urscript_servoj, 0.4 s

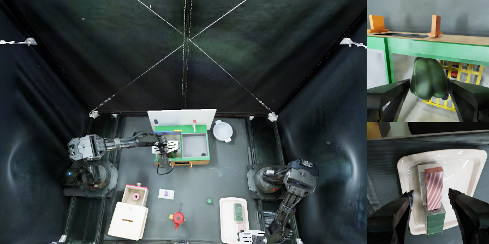R joints 68 3 37 -18 50 -8, -265 -312 54, 5 20 -98, 0 98 20, 47. L joints 23 7 21 -8 42 112, 151 63 94, 2 -33 -94, -8 94 -33, 50. Camera -219 17 1239, 44 -1 -90, 1 -100 2
servoj([1.1902, 0.0497, 0.6455, -0.3149, 0.8668, -0.1460]) # right
rq_move(71) # right
servoj([0.3944, 0.1304, 0.3717, -0.1349, 0.7254, 1.9472]) # left
rq_move(60) # left

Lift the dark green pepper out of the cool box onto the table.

servoj([1.2024, -0.0072, 0.6141, -0.2889, 0.9461, -0.1696]) # right
rq_move(68) # right
servoj([0.3029, 0.0805, 0.1982, -0.0984, 0.9240, 1.8738]) # left
rq_move(223) # left
